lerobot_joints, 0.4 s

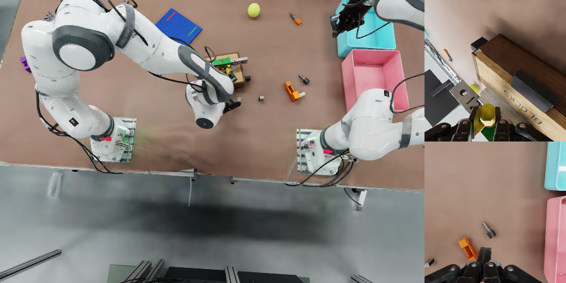R joints 75 -50 -54 -140 -39 102 43, 397 -465 292, 0 0 -100, 0 -100 0, 1. L joints -43 28 -36 -127 107 115 -15, 287 -43 119, 85 -28 -46, -16 69 -71, 22. Camera -246 9 1035, 22 1 -98, 6 -100 0
{"right_j1.pos": 74.6, "right_j2.pos": -50.2, "right_j3.pos": -54.4, "right_j4.pos": -139.8, "right_j5.pos": -39.4, "right_j6.pos": 101.9, "right_j7.pos": 42.7, "right_grip.pos": 1, "left_j1.pos": -43.2, "left_j2.pos": 27.9, "left_j3.pos": -36.2, "left_j4.pos": -126.8, "left_j5.pos": 107.2, "left_j6.pos": 114.5, "left_j7.pos": -15.2, "left_grip.pos": 25}

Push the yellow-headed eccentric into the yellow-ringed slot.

{"right_j1.pos": 74.6, "right_j2.pos": -50.2, "right_j3.pos": -54.4, "right_j4.pos": -139.8, "right_j5.pos": -39.4, "right_j6.pos": 101.9, "right_j7.pos": 42.7, "right_grip.pos": 0, "left_j1.pos": -42.7, "left_j2.pos": 27.9, "left_j3.pos": -35.7, "left_j4.pos": -126.7, "left_j5.pos": 107.5, "left_j6.pos": 115.2, "left_j7.pos": -15.1, "left_grip.pos": 1}
